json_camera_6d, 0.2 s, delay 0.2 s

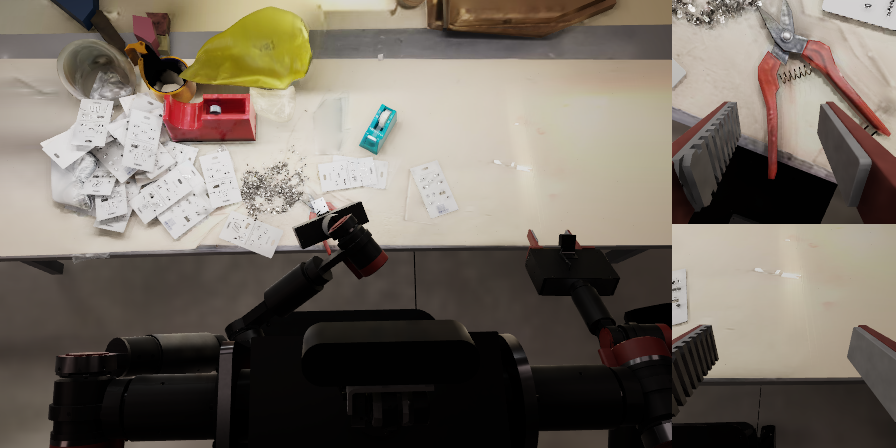R 445 27 1103, -1 -57 82, 100 1 2, 70. L -29 -1 1170, -14 -2 99, 92 -38 12, 42. Camera 1187, 0 -30 -95
{"right": {"position": [0.445, 0.027, 1.103], "rotation": [0.013, -0.825, -0.566, 1.000, 0.005, 0.016], "gripper": 0.070}, "left": {"position": [-0.029, -0.001, 1.170], "rotation": [-0.373, -0.925, -0.073, 0.918, -0.379, 0.118], "gripper": 0.042}}

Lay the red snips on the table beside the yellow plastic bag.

{"right": {"position": [0.445, 0.027, 1.102], "rotation": [0.013, -0.825, -0.564, 1.000, 0.005, 0.016], "gripper": 0.070}, "left": {"position": [-0.037, 0.001, 1.195], "rotation": [-0.370, -0.926, -0.072, 0.918, -0.377, 0.124], "gripper": 0.042}}
